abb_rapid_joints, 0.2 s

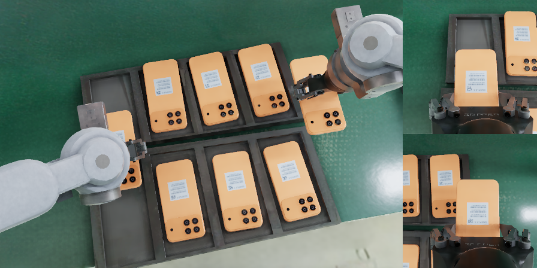R joints 24 35 -83 106 143 -32 55, 461 -247 117, 20 1 -98, 2 -100 0, 77. L joints 2 -36 68 -116 -129 10 -67, 422 162 69, 36 0 -93, 3 -100 1, 77. Camera 101 43 1022, 33 -5 -94, -16 -99 0
T_ROB_R: MoveAbsJ [23.7,34.7,-83.1,106.3,143.2,-31.6,55.3], vmax, fine, tool0;
T_ROB_R: g_MoveTo 76.9;
T_ROB_L: MoveAbsJ [2.2,-36.3,67.5,-116.1,-129.2,9.8,-66.7], vmax, fine, tool0;
T_ROB_L: g_MoveTo 77.1;

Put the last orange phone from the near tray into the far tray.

T_ROB_R: g_MoveTo 35.8;
T_ROB_L: MoveAbsJ [2.0,-40.8,63.6,-105.1,-129.9,15.9,-64.2], vmax, fine, tool0;
T_ROB_L: g_MoveTo 35.7;
